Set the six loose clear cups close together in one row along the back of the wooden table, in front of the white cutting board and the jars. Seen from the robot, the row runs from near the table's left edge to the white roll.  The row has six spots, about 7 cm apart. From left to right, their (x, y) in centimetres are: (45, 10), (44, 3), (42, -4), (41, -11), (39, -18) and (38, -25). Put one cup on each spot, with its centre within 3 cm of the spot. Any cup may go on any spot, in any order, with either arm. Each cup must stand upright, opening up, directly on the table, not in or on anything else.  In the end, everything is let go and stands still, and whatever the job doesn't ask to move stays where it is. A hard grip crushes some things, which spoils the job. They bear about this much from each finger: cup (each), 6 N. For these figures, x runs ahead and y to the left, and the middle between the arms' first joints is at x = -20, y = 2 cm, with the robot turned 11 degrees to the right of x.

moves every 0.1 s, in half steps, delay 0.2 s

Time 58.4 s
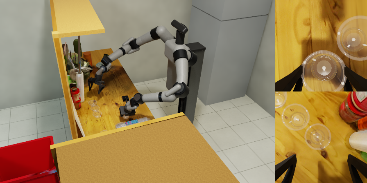C535 R417790663471588462411489545079e495718730 L478806616479588542595509528056e566722575

L507488498
L508502501
L511506500
L510504502
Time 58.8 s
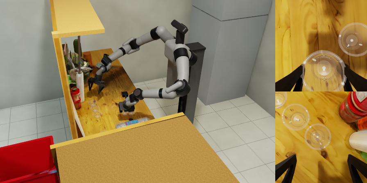C535 R417790663471588462411489545079e495718730 L477799615478588541595511528056e567718573

L510504502
L506504502
L504502501
hold
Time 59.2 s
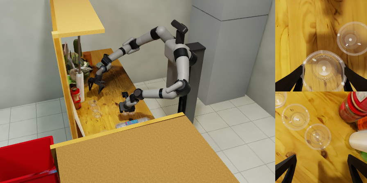C535 R417790663471588462411489545079e495718730 L478799615479588541595509528056e567717573

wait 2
L475500482500486500500
L451500467500472500500
L455498472501478503500
L449492477500478506500
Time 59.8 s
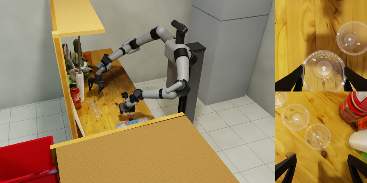C535 R417790663471588462411489545079e495718730 L477800613479589541594507534056e567718573

L442496468499472504500
L450496473499478504500
L448492472500478504500
L440496465499472504500
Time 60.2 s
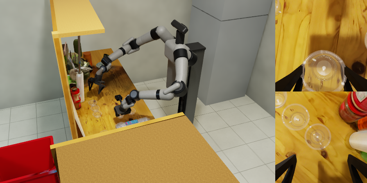C535 R417790663471588462411489545079e495718730 L468800607472589536587508549056e563721575

L451494471498478506500
L451492477500478504500
L442494468501472503500
L450494473499478504500
